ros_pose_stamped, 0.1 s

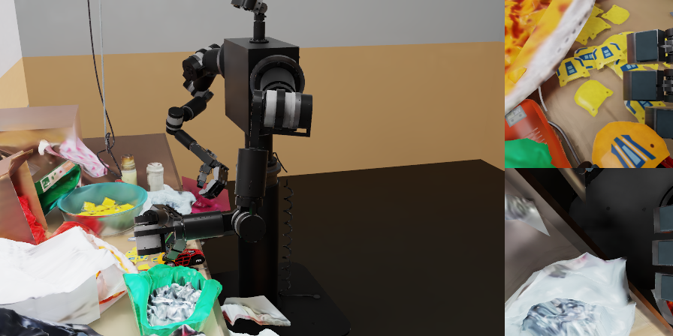R 123 -314 51, 58 -1 -82, -2 -100 0, 74, tips -111 -55 137, -131 -139 139, -105 -158 137, -81 -176 130. L 369 200 51, 52 13 -84, 14 -99 -7, 38, tips -110 63 133, -116 121 127, -80 125 130, -58 145 123. Base. Head 0 68. Camera 575 1754 911, -29 -89 -34, -95 31 0
right_pose: {position: {x: 0.1227, y: -0.3141, z: 0.0507}, orientation: {x: 0.953, y: -0.008, z: 0.303, w: 0.001}}
right_gripper: {position: 0.0739}
right_thumb: {thumb_x: -0.1109, thumb_y: -0.0554, thumb_z: 0.1373}
right_index: {index_x: -0.1307, index_y: -0.1387, index_z: 0.1388}
right_middle: {middle_x: -0.1054, middle_y: -0.1578, middle_z: 0.1371}
right_ring: {ring_x: -0.0806, ring_y: -0.1763, ring_z: 0.1297}
left_pose: {position: {x: 0.3694, y: 0.2004, z: 0.0509}, orientation: {x: -0.958, y: -0.056, z: -0.275, w: 0.052}}
left_gripper: {position: 0.0379}
left_thumb: {thumb_x: -0.1103, thumb_y: 0.0626, thumb_z: 0.1333}
left_index: {index_x: -0.1161, index_y: 0.1209, index_z: 0.1273}
left_middle: {middle_x: -0.0797, middle_y: 0.1252, middle_z: 0.1297}
left_ring: {ring_x: -0.0575, ring_y: 0.1451, ring_z: 0.1231}
base: {forward: 0.0000, left: 0.0000, turn_left: 0.000}
head: {pan: 0.000, tilt: 1.188}

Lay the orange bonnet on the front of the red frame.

right_pose: {position: {x: 0.1225, y: -0.3141, z: 0.0506}, orientation: {x: 0.953, y: -0.008, z: 0.302, w: 0.001}}
right_gripper: {position: 0.0733}
right_thumb: {thumb_x: -0.1107, thumb_y: -0.0560, thumb_z: 0.1370}
right_index: {index_x: -0.1312, index_y: -0.1393, index_z: 0.1390}
right_middle: {middle_x: -0.1058, middle_y: -0.1583, middle_z: 0.1371}
right_ring: {ring_x: -0.0803, ring_y: -0.1758, ring_z: 0.1297}
left_pose: {position: {x: 0.3700, y: 0.2000, z: 0.0496}, orientation: {x: -0.958, y: -0.056, z: -0.277, w: 0.051}}
left_gripper: {position: 0.0369}
left_thumb: {thumb_x: -0.1104, thumb_y: 0.0623, thumb_z: 0.1335}
left_index: {index_x: -0.1161, index_y: 0.1207, index_z: 0.1264}
left_middle: {middle_x: -0.0796, middle_y: 0.1251, middle_z: 0.1297}
